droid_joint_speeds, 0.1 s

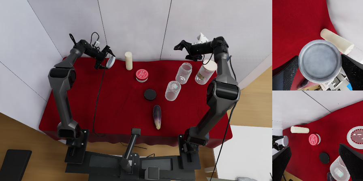R joints -13 104 -93 41 64 -10, 457 -264 299, 46 54 -71, -5 -78 -63, 98. L joints -1 124 -100 -36 59 -35, 486 179 164, 22 -54 -81, 69 -49 52, 88. Camera -195 -33 976, 50 3 -87, 5 -100 0

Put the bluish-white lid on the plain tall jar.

[0.34, 0.34, 0.00, 0.81, 0.00, 0.04, 0.00, -0.07, -0.01, 0.15, -0.95, 0.01, 0.04, 0.25]
